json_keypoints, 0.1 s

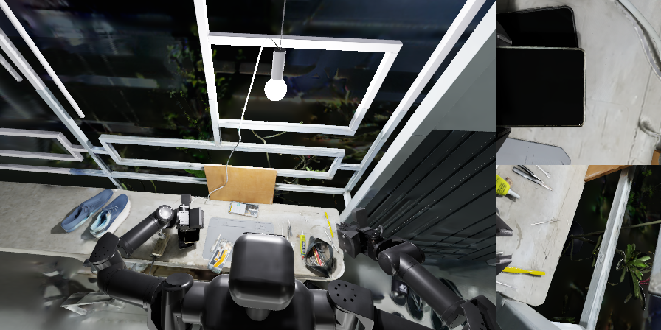R 369 -382 207, 66 24 -71, 34 -94 0, 17. L 382 350 52, 17 3 -98, 18 -98 0, 76. Camera -73 19 1199, 62 4 -79, 6 -100 0
{"right": {"points": [290.1, -410.9, 292.9, 362.9, -364.7, 207.5, 375.5, -399.2, 207.4]}, "left": {"points": [360.9, 346.5, 169.6, 390.2, 302.8, 51.6, 373.3, 397.3, 51.5]}}

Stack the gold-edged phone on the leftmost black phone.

{"right": {"points": [290.1, -411.0, 292.9, 362.9, -364.7, 207.4, 375.6, -399.5, 207.4]}, "left": {"points": [337.9, 358.0, 168.8, 370.3, 324.7, 50.8, 344.3, 402.9, 50.3]}}
